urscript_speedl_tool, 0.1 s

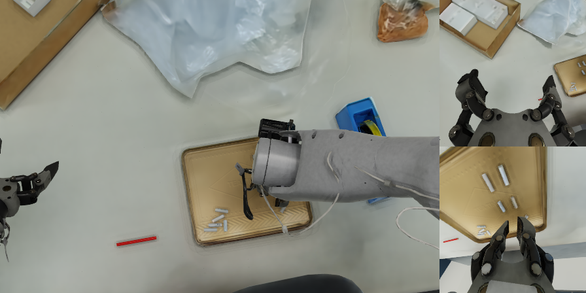R 107 1154 193, 0 100 0, 99 0 -16, 16. L -336 939 214, 9 59 80, 99 1 -12, 121. Camera 1201, 0 97 24, 100 0 0

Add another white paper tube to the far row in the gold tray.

speedl(in_tool([-0.027, 0.065, -0.001, -0.04, 0.04, 0.64]), a=5) # right
rq_move(222) # right
speedl(in_tool([0.000, 0.000, 0.000, 0.00, 0.00, 0.00]), a=5) # left
rq_move(0) # left
